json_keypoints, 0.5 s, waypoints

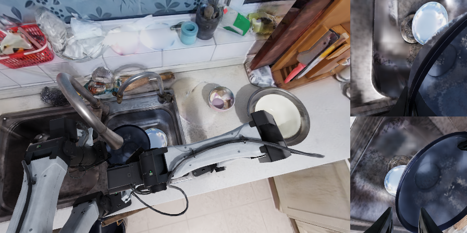R 86 44 302, 31 15 -94, 84 42 35, 31. L 157 155 260, -1 -36 -93, 4 -93 36, 5. Camera -1 -2 907, 31 -20 -93, -37 -93 7
{"right": {"points": [48.2, 25.4, 414.1, 64.4, 33.1, 292.7, 107.2, 54.6, 310.6]}, "left": {"points": [157.8, 198.2, 371.7, 157.4, 143.1, 264.3, 156.4, 166.4, 255.3]}}

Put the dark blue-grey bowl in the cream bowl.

{"right": {"points": [53.2, 25.3, 369.1, 70.8, 28.6, 247.6, 113.6, 51.4, 265.4]}, "left": {"points": [157.8, 198.3, 371.6, 157.2, 145.6, 263.3, 156.4, 164.2, 256.1]}}
